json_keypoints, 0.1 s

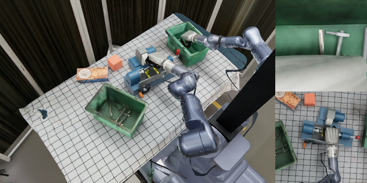R 547 -420 43, 0 17 -98, 98 -18 -3, 8, tips -10 98 110, -28 109 139, -27 72 89, -41 85 76, -54 84 63. L 511 -80 127, 21 -4 -98, 96 -18 21, 9, tips -1 102 105, 17 116 133, 22 85 85, 38 88 75, 62 88 84. Camera -26 490 1081, 41 -34 -85, -63 -77 0
{"right": {"points": [546.6, -440.9, 161.2, 532.6, -417.7, 43.4, 560.4, -422.7, 42.5], "thumb": [-10.1, 98.3, 109.7], "index": [-27.7, 108.7, 139.2], "middle": [-27.2, 71.7, 88.6], "ring": [-41.1, 84.5, 76.3], "little": [-54.3, 83.9, 62.8]}, "left": {"points": [486.5, -75.0, 244.3, 525.0, -82.8, 130.1, 497.6, -77.7, 124.0], "thumb": [-0.9, 101.8, 105.0], "index": [17.3, 115.8, 133.1], "middle": [22.0, 85.1, 84.8], "ring": [37.6, 88.2, 74.9], "little": [62.1, 88.0, 84.3]}}

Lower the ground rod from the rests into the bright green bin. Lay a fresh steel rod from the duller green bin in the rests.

{"right": {"points": [546.4, -440.1, 154.1, 536.7, -417.3, 36.2, 556.3, -420.9, 35.6], "thumb": [-10.3, 98.1, 110.2], "index": [-27.7, 108.8, 139.3]}, "left": {"points": [487.2, -74.4, 239.1, 521.7, -81.2, 123.9, 502.4, -77.7, 119.7], "thumb": [-0.8, 101.8, 105.1], "index": [17.4, 116.4, 133.3], "middle": [21.9, 85.1, 84.8], "little": [62.1, 88.0, 84.4]}}
